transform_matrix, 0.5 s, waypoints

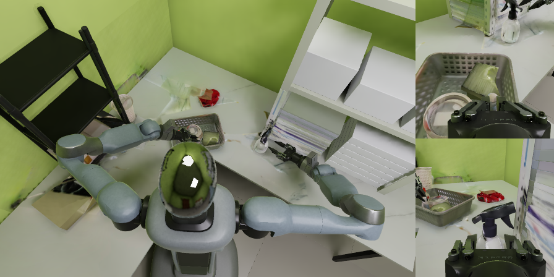R 459 -384 123, 66 67 -34, 71 -70 0, 49. L 490 14 80, 21 -76 -62, -96 -26 0, 13. Camera -179 -41 1287, 49 0 -87, 5 -100 2
right matrix: 0.243 0.710 0.661 0.459 0.241 -0.705 0.667 -0.384 0.939 -0.003 -0.343 0.123; gripper: 0.049
left matrix: 0.164 -0.965 0.207 0.490 -0.595 -0.264 -0.759 0.014 0.787 0.001 -0.617 0.080; gripper: 0.013

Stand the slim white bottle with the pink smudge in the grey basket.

right matrix: 0.244 0.709 0.662 0.459 0.241 -0.705 0.667 -0.384 0.939 -0.003 -0.343 0.123; gripper: 0.048
left matrix: 0.159 -0.967 0.201 0.488 -0.596 -0.257 -0.761 0.015 0.787 0.002 -0.617 0.109; gripper: 0.033
